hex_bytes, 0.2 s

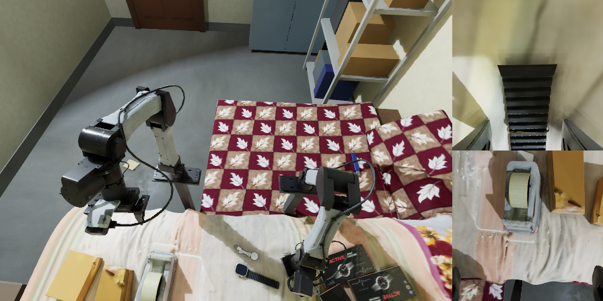R -279 620 181, 0 90 -44, -100 1 2, 97. L 260 993 111, 2 100 2, -97 2 -25, 51. Camera 1025, 0 84 55, 100 0 0

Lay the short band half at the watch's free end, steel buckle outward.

8028027F780080080002C7FE8048008008008007FB
